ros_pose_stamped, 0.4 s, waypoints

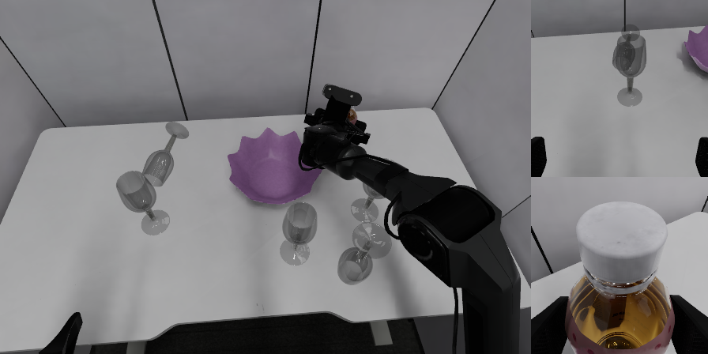R 558 -215 155, 74 -46 -49, -52 -85 1, 64. L 126 295 270, 87 -8 -48, -10 -99 -2, 99. Camera 28 8 702, 57 -4 -82, -7 -100 0
right_pose: {position: {x: 0.5577, y: -0.2145, z: 0.1548}, orientation: {x: 0.831, y: -0.230, z: 0.486, w: 0.141}}
right_gripper: {position: 0.0644}
left_pose: {position: {x: 0.1260, y: 0.2949, z: 0.2705}, orientation: {x: 0.859, y: -0.048, z: 0.510, w: 0.016}}
left_gripper: {position: 0.0992}

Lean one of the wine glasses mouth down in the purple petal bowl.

right_pose: {position: {x: 0.5545, y: -0.2110, z: 0.2194}, orientation: {x: 0.831, y: -0.228, z: 0.489, w: 0.137}}
right_gripper: {position: 0.0233}
left_pose: {position: {x: 0.2307, y: 0.2814, z: 0.2370}, orientation: {x: 0.912, y: -0.068, z: 0.404, w: 0.030}}
